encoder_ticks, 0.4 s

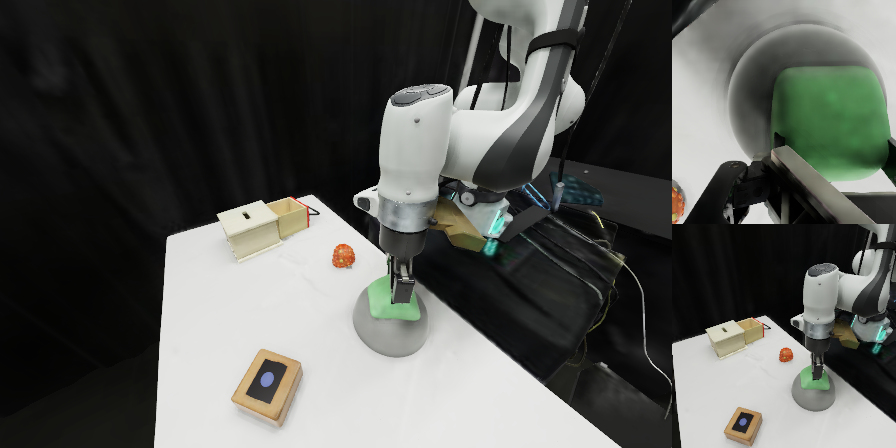R joints 12 4 0 -152 3 158 45, 418 95 106, 3 4 -100, 59 80 5, 67. Camera 660 289 469, -41 -72 -56, -85 52 -3
2182,2098,2048,324,2085,3841,2560,67

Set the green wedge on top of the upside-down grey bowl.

2183,2093,2043,318,2078,3842,2566,27
